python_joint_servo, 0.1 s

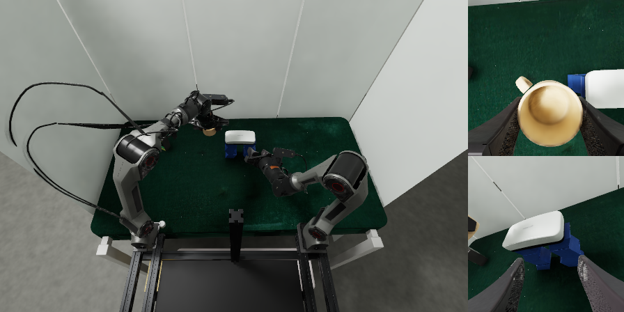R joints 52 92 -19 39 -52 13, 300 -104 168, 88 33 -34, 16 -88 -45, 60. L joints -33 107 -91 11 61 -33, 386 91 212, 35 -1 -94, -5 -100 -1, 57. Camera -242 -12 941, 56 0 -83, 0 -100 0
right.servo_j([0.909, 1.610, -0.337, 0.672, -0.904, 0.230])
right.gripper.move(0.060)
left.servo_j([-0.579, 1.866, -1.590, 0.192, 1.056, -0.577])
left.gripper.move(0.057)

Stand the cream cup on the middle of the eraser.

left.servo_j([-0.696, 1.963, -1.813, 0.109, 1.154, -0.337])
left.gripper.move(0.050)
